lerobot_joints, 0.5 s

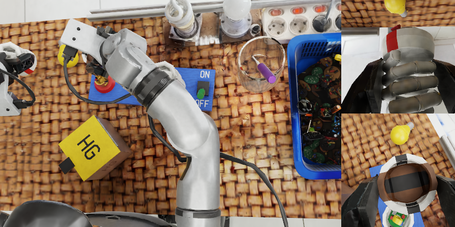R joints -105 -20 65 41 63 52 35, 372 91 176, 21 63 -75, 94 -34 -2, 58. L joints -143 79 -125 14 39 -57 -28, 352 242 220, 56 5 -83, -5 100 3, 52. Camera 145 -202 853, 15 19 -97, 4 -98 -18
{"right_j1.pos": -104.7, "right_j2.pos": -20.3, "right_j3.pos": 64.6, "right_j4.pos": 41.5, "right_j5.pos": 63.3, "right_j6.pos": 51.6, "right_j7.pos": 34.9, "right_grip.pos": 73, "left_j1.pos": -142.8, "left_j2.pos": 78.8, "left_j3.pos": -124.9, "left_j4.pos": 14.3, "left_j5.pos": 38.5, "left_j6.pos": -57.4, "left_j7.pos": -27.9, "left_grip.pos": 65}

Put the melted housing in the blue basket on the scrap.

{"right_j1.pos": -108.4, "right_j2.pos": -38.9, "right_j3.pos": 64.4, "right_j4.pos": 35.4, "right_j5.pos": 64.1, "right_j6.pos": 57.1, "right_j7.pos": 45.2, "right_grip.pos": 57, "left_j1.pos": -142.8, "left_j2.pos": 78.8, "left_j3.pos": -124.9, "left_j4.pos": 14.3, "left_j5.pos": 38.5, "left_j6.pos": -57.4, "left_j7.pos": -27.9, "left_grip.pos": 51}
